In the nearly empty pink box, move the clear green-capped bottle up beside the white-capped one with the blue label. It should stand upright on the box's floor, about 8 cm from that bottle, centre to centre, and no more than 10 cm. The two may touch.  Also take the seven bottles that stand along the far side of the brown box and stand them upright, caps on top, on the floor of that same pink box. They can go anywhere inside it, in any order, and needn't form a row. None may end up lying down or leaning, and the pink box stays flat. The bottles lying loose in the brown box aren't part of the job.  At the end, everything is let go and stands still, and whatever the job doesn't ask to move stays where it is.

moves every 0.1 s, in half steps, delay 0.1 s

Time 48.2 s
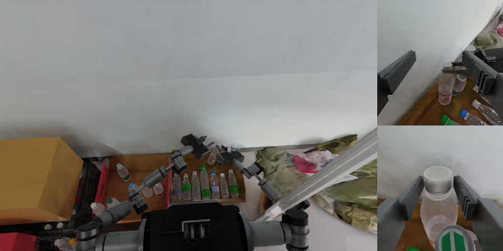C556 R549823428460541582590532528031e627781311 L530784417564550559568500427055e430767325

R500500500502500499472
R500500500502500499473
R501500502500500500473
hold
R496498495502496496490
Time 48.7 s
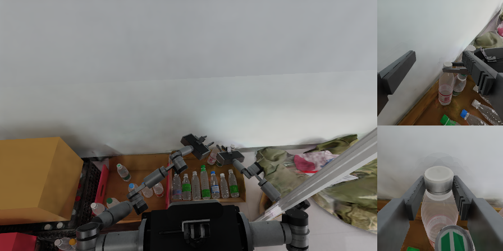C556 R549823428460540582590532529028e628781312 L530784417564550559568500427055e430767325

R491494492505492493490
R488492489506488492490
R485490486506486489490
R483488486509484489490
R483486486511484491490
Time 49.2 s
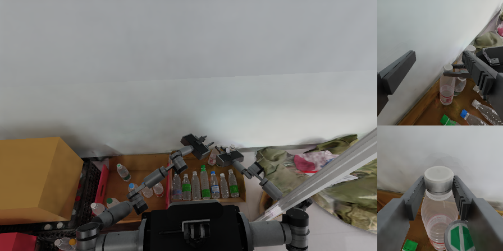C556 R545822424454540579589521541028e631778313 L530784417564550559568500427055e430767325

R484486488510486494490
R483486486510486494490
R481488485512484495490
R483486483512484495490
R486488478510486496490
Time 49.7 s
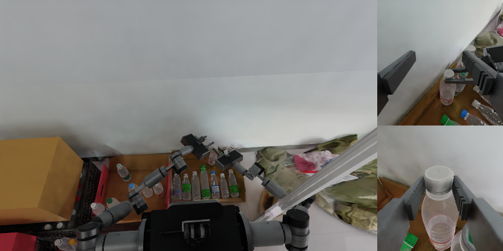C556 R541819420446536576584512553028e635775315 L530784417564550559568500427055e430767325

R489490472510488496490e512500487
R491492468510488496490e513502481
R491492465507490499490
R491492465507490499490
R492494467509490498490
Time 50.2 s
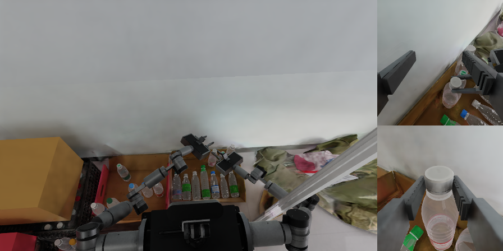C556 R538817412439531573577504563028e639774312 L530784417564550559568500427055e430767325

R495506476507492499490
R494516481503494500490
R496520490
R499522498
R498518501
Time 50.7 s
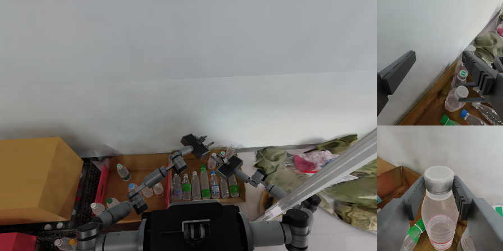C556 R538820408436529571574500567028e641774311 L530784417564550559568500427055e430767325

R497512500
R499504498
hold
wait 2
R501498502501500502528
R501500502501500502528
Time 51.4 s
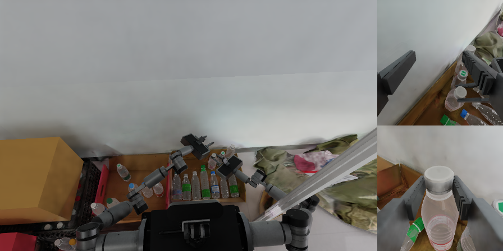C556 R538822408435529571574500567030e640775311 L530784417564550559568500427055e430767325

R500500500500500500522
R500500500500500500509
hold
hold
hold
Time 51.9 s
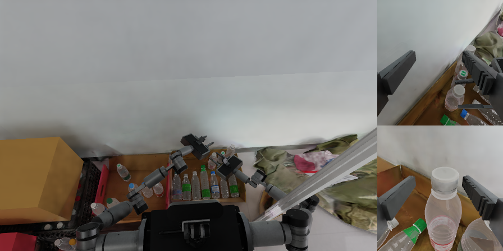C556 R537821408435528571574500568054e640774310 L530784417564550559568500427055e430767325

hold
R509482489
R518466479
R543444479497502497500
R564428482495504494500
R584426499492508491500 Le512506489
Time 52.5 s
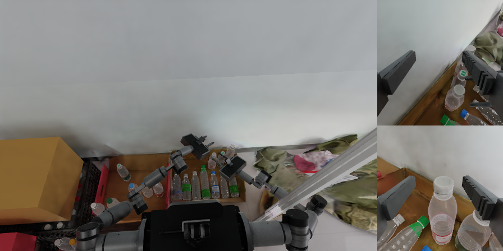C556 R543813404436530571574500567054e647770307 L530784417564550559568500427055e431767325

R593430512489510491500 Le514506488
R599434525488512489500 L509526489492498507500
R603440533487514488500e546434495 L516552478488498513500
R586478547485512489500e520468501 L527584464482496521500
R567520556485512492500 L533608455474494528500
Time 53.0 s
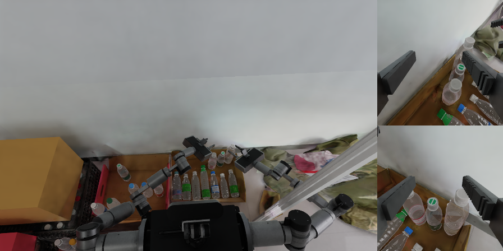C556 R567796409447543573580499559054e662753307 L533792414559558556569500428055e436766324

R530538543492508497500 L532590461477496523500
R501542528 L526562469483498517500
R492528512 L514532483492500509500
R497508503e492516497 L509504492
Re495512494 L505500496
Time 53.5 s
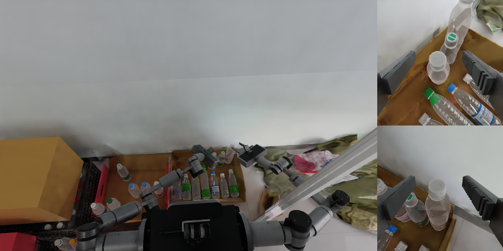C556 R573804417451548573583500556054e660753311 L539810406547574548571500430055e448760323

L503500497
L503500497
L503500495
hold
hold
